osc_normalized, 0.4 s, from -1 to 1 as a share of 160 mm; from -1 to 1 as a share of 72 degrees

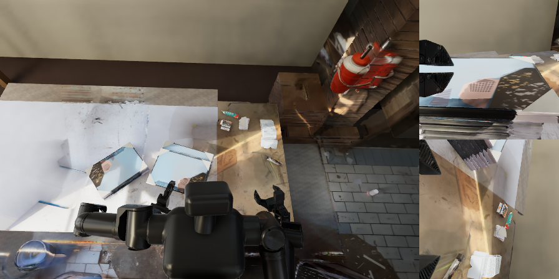R 280 -330 266, 81 23 -55, 28 -96 1, 103. L 302 197 221, 88 -26 -40, -38 12 -92, 9. Camera -88 -1 1538, 47 -1 -88, 2 -100 2

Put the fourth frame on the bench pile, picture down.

[0.000, 0.000, 0.000, 0.000, 0.000, 0.000, -1.00, -0.243, 0.073, -0.144, -0.053, -0.166, -0.002, 0.11]
